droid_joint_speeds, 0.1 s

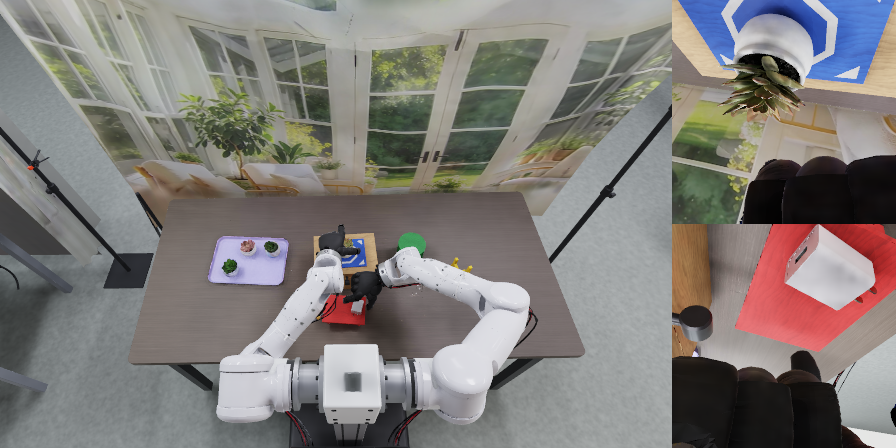R joints -27 -47 -5 -87 -55 -45 -12, 363 -37 115, -48 14 -87, -28 -96 0, 60, tips -8 -104 202, -1 -184 199, -2 -123 118, 10 -123 107, 24 -120 99. L joints 73 -79 -52 -104 73 42 -37, 523 8 216, 33 -59 -74, 87 49 0, 80, tips -55 91 199, -45 191 200, -28 122 116, -12 121 111, 6 120 103. Camera -180 16 1365, 57 1 -82, -1 -100 -2

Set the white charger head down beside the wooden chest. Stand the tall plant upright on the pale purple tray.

[-0.14, -0.15, -0.06, 0.27, -0.32, 0.10, -0.34, 0.36, 0.000, 0.000, 0.000, 0.000, 0.000, 0.000, 0.000, 0.000, 0.000, 0.000, 0.000, 0.000, 0.000, 0.000, 0.000, 0.02, -0.03, -0.07, 0.29, -0.21, -0.19, 0.34, 0.10, 0.000, 0.000, 0.000, 0.000, 0.000, 0.000, 0.000, 0.000, 0.000, 0.000, 0.000, 0.000, 0.000, 0.000, 0.000]
